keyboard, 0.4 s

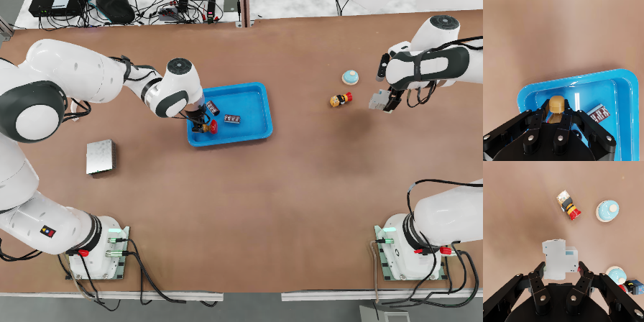R 489 923 610, 0 100 0, 34 0 94, 77. L -215 995 567, -1 100 0, 6 0 100, 37. Camera 1029, -5 92 38, 100 6 0

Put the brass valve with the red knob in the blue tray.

R> x40 L> x36
